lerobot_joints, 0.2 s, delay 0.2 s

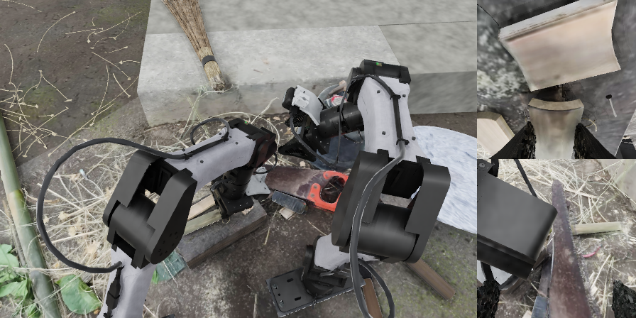R joints -33 81 70 -78 -48 -88, 266 -230 258, 42 61 -67, 82 -57 -1, 77. L joints -55 124 95 -76 -7 26, 218 -63 93, -5 27 -96, -99 -14 1, 28. Camera -100 7 795, 53 -18 -83, -32 -95 0
{"right_j1.pos": -32.9, "right_j2.pos": 80.8, "right_j3.pos": 69.9, "right_j4.pos": -78.0, "right_j5.pos": -48.1, "right_j6.pos": -88.4, "right_grip.pos": 82, "left_j1.pos": -54.8, "left_j2.pos": 123.8, "left_j3.pos": 95.1, "left_j4.pos": -75.8, "left_j5.pos": -6.7, "left_j6.pos": 25.8, "left_grip.pos": 29}

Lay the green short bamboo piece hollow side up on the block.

{"right_j1.pos": -28.7, "right_j2.pos": 78.0, "right_j3.pos": 58.2, "right_j4.pos": -65.7, "right_j5.pos": -56.9, "right_j6.pos": -91.7, "right_grip.pos": 83, "left_j1.pos": -52.5, "left_j2.pos": 106.6, "left_j3.pos": 87.1, "left_j4.pos": -70.4, "left_j5.pos": -2.2, "left_j6.pos": 31.9, "left_grip.pos": 23}
